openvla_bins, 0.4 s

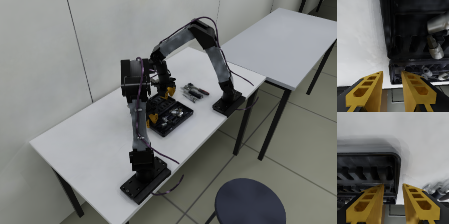R -1 -86 1319, 20 85 48, 68 -48 55, 32. L -84 54 1159, 25 82 51, 68 -52 52, 32. Camera 854, 0 -74 -67

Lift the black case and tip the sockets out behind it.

129 135 132 128 128 128 69 128 134 133 127 128 129 69
